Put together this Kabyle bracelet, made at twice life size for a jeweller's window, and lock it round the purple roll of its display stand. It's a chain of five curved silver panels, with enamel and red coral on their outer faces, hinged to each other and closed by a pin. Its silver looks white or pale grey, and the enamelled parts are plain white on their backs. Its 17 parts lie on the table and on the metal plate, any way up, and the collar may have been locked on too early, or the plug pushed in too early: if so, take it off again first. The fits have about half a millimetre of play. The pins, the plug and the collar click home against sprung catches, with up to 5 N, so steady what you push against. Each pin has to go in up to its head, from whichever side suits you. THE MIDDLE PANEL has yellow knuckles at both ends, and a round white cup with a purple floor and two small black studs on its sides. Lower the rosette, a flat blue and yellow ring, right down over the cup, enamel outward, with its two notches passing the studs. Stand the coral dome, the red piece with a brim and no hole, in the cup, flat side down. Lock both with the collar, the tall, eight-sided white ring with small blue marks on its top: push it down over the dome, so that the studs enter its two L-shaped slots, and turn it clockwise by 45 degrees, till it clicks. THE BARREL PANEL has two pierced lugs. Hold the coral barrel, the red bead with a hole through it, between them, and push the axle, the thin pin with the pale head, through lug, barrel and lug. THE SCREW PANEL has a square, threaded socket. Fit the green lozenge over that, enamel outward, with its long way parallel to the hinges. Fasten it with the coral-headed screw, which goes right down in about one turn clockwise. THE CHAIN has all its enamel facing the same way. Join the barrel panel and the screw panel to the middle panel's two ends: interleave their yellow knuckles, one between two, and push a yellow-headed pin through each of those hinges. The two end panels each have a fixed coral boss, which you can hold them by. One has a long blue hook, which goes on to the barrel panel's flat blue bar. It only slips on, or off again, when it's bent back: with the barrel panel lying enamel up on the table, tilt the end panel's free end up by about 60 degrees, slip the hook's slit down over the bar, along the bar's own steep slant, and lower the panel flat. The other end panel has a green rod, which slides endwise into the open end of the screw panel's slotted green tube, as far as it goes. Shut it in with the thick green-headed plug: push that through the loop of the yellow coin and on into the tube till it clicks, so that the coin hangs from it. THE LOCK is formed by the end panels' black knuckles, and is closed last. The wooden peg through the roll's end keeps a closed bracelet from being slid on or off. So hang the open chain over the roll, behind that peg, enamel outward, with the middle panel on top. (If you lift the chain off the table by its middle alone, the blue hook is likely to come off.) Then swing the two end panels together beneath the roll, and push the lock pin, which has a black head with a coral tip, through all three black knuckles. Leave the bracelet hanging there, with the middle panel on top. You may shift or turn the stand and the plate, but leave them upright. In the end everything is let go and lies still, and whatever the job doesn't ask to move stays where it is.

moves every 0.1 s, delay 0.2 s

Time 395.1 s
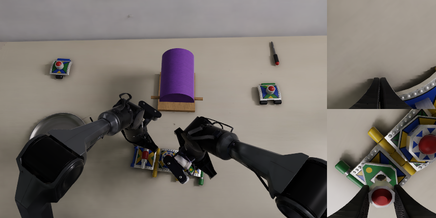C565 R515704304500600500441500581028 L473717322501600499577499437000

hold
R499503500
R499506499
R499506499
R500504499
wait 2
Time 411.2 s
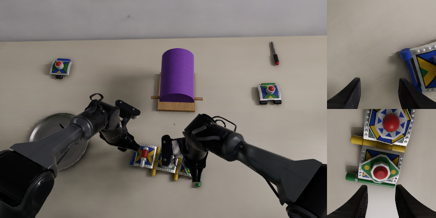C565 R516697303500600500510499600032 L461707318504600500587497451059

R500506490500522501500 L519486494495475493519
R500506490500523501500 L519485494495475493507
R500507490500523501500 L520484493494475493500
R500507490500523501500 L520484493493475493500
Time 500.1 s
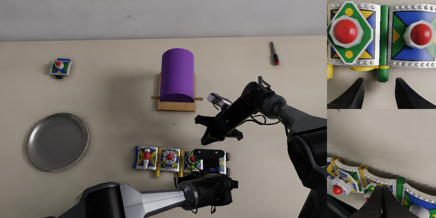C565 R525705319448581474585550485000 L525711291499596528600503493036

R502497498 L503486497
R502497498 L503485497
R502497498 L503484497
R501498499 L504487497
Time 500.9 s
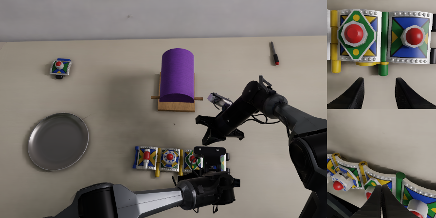C565 R526704319449582473586549486000 L525706290498596527600504494036

L504494497
L503495498
L502497499
hold
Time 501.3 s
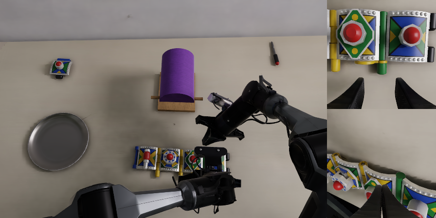C565 R526704319449582473586549486000 L525705290499596527600503493036

hold
hold
hold
L507481513501501493512
L514462527503502486512
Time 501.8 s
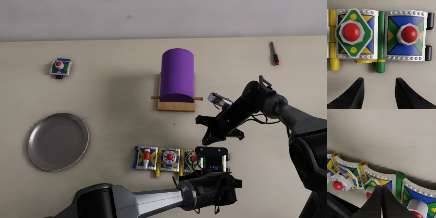C565 R526704319449582473586549486000 L526704290499596527600503493036

L517446538505503481506
L516439545507503479500
L512438544508504480500
L510438542509504480500
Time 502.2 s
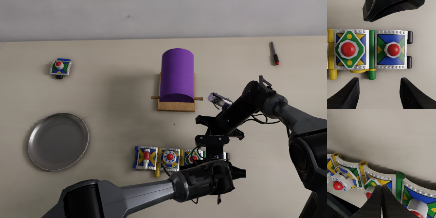C565 R526704319449582473586549486000 L529690299515594530599488490047

L506438541510504481500
L503437540511503482500
L497437541513502484500
L492437541514501485500
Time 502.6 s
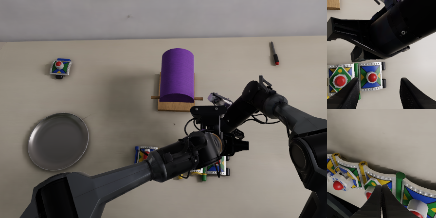C565 R526704319449582473586549486000 L531670311534586537594470484047

L488451541513499488500
L486464541511497491500
L485474541509496493500
L490483531506497496500
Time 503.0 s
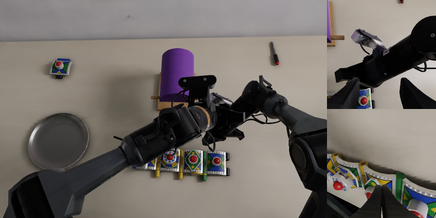C565 R526704319449582473586549486000 L528653324545576548589460480047

L488487532506496497500
L485490535506495497500
L481493540506494498500
L485495533505495499500
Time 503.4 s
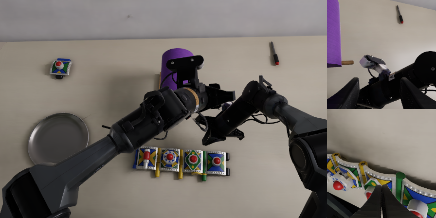C565 R526704319449582473586549486000 L523649334544572554589458482047

L483497533505495499500
L480499536505494500500
L477500540506494500500
L481501534505495501500
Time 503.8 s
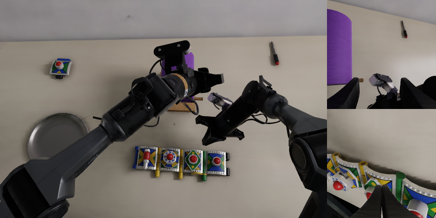C565 R526704319449582473586549486000 L517647343542569559589457486047

L480500534505495501500
L477499535506494501500
L473498539507493501500
L479499532506495501500
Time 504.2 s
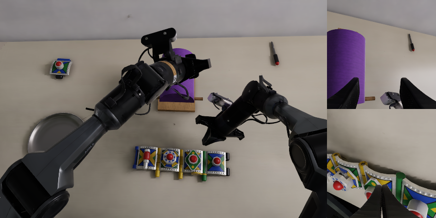C565 R526704319449582473586549486000 L510646353538567564590458491047

L477499531505495502500
L473499532505495502500
L469499535506494502500
L475500529506495502500
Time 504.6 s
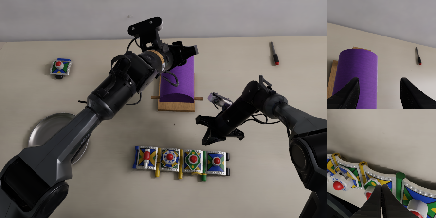C565 R526704319449582473586549486000 L502645361533564569591459495047

L474499529506496502500
L470498530506496503500
L467498532507495503500
L473500527505496502500
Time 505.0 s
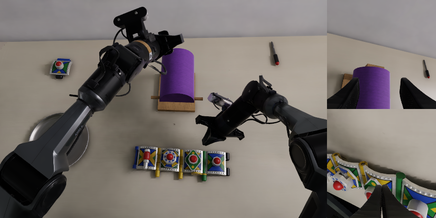C565 R526704319449582473586549486000 L492643369528562574592461498047

L472499526506496503500
L469499527506497504500
L464497529507496504500
L472499524506497503500
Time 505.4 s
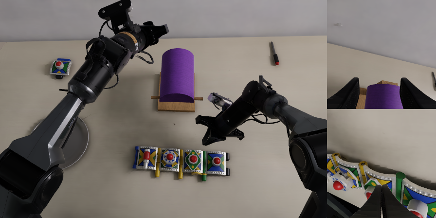C565 R526704319449582473586549486000 L483642376523559578593463501047

L470499523506497503500
L466498523506497504500
L462498524507497505500
L469501520505497504500
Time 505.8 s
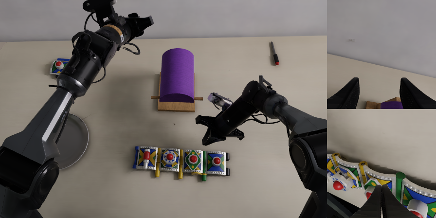C565 R526704319449582473586549486000 L473640383518555582594465503047

L468501519505497504500
L464503519504496504500
L460502520505496505500
L468503516504497504500
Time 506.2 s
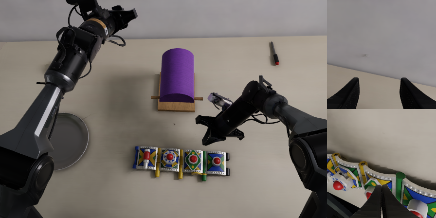C565 R526704319449582473586549486000 L462638388513551585595469505047

L467506515503497504500
L463510515502496505500
L459512516502496505500
L467513513501496504500
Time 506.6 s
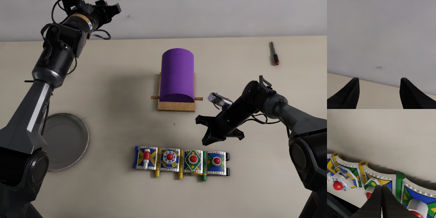C565 R526704319449582473586549486000 L450637392507548588596473507047

L470522511499497504500
L470531511497497504500
L469538511495497505500
L475532510496497504500
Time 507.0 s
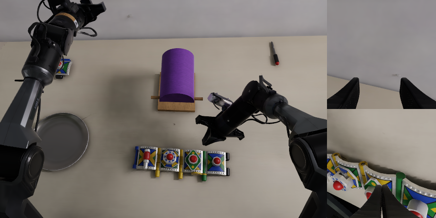C565 R526704319449582473586549486000 L440640395501548588597477511047

L476535507495497503500
L477538505494498503500
L474544505492498504500
L480537505493498503500
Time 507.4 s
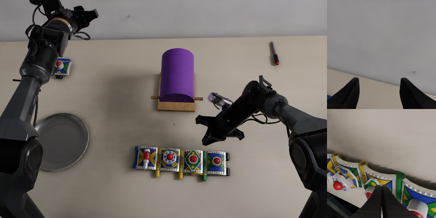C565 R526704319449582473586549486000 L432649397496553585597481516047

L478538503493498502500
L477541500493497502500
L474546499491497503500
L479539500493498502500
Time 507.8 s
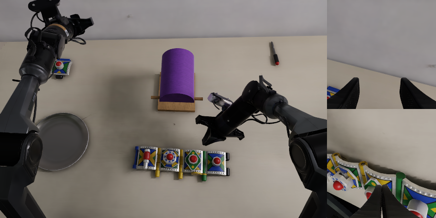C565 R526704319449582473586549486000 L425659397492559581597486519047

L478539499493498502500
L476540496493498502500
L474545495492498503500
L478538497493498502500
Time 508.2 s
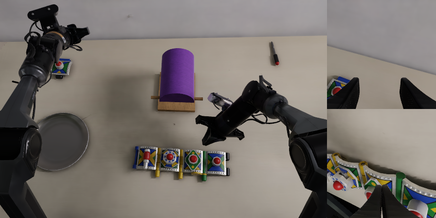C565 R526704319449582473586549486000 L419669396489565575597490523047

L479538495493498502500
L478539493493498502500
L476542491492498502500
L479537493493499501500
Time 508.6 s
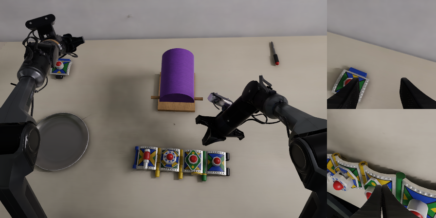C565 R526704319449582473586549486000 L412679394486570570596494526047

L481534493494499501500
L483530493495499501500
L486528493495499501500
L488525494496499500500
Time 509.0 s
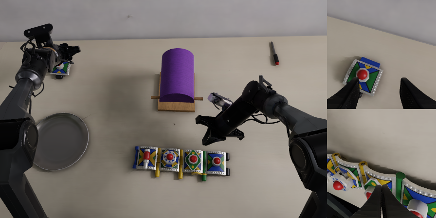C565 R526704319449582473586549486000 L406688391484575564596497527047

L489522495496499500500
L490520496497499500500
L492519496
L493519496497499500500
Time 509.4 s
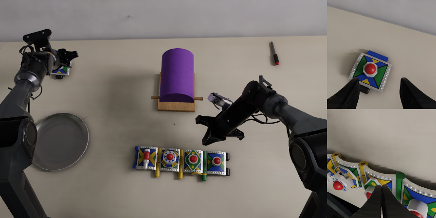C565 R526704319449582473586549486000 L403692390483577562596499528047

L493518496
L492518496
L493516496498500500500
L495514498
